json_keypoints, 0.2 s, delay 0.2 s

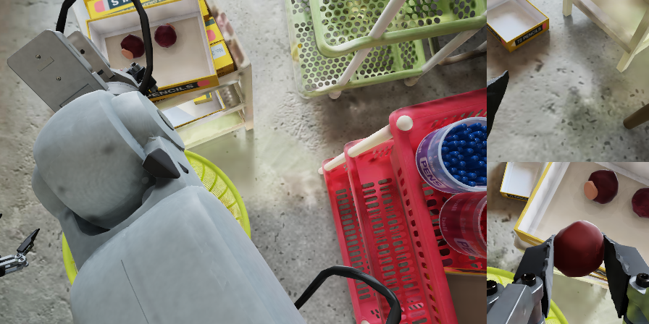R 627 -9 678, 51 31 -80, 61 -79 8, 29. L 409 307 407, 76 -27 -59, -30 -95 5, 92. Camera 441 -205 1160, 14 3 -99, 1 -100 -3
{"right": {"points": [565.4, -46.8, 774.4, 612.1, 10.1, 676.4, 642.1, -29.0, 680.5]}, "left": {"points": [317.6, 339.3, 477.2, 392.6, 253.6, 409.5, 425.8, 360.7, 403.9]}}

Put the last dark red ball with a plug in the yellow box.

{"right": {"points": [653.2, -65.9, 680.5, 698.5, -9.1, 582.2, 713.4, -52.9, 574.9]}}
